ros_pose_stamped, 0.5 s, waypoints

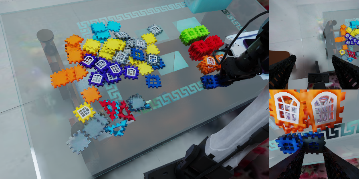R 224 -520 26, 0 1 -100, -16 -99 -1, 48. L 274 272 318, 49 1 -87, -1 -100 -2, 94. Camera 44 -6 543, 39 -30 -87, -34 -93 16
right_pose: {position: {x: 0.2239, y: -0.5198, z: 0.0258}, orientation: {x: -0.997, y: 0.080, z: 0.002, w: 0.007}}
right_gripper: {position: 0.0478}
left_pose: {position: {x: 0.2740, y: 0.2724, z: 0.3179}, orientation: {x: -0.968, y: 0.009, z: -0.252, w: 0.006}}
left_gripper: {position: 0.0940}

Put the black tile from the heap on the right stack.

right_pose: {position: {x: 0.2250, y: -0.5188, z: 0.0221}, orientation: {x: -0.997, y: 0.078, z: 0.002, w: 0.006}}
right_gripper: {position: 0.0611}
left_pose: {position: {x: 0.2739, y: 0.2722, z: 0.3179}, orientation: {x: -0.968, y: 0.009, z: -0.252, w: 0.006}}
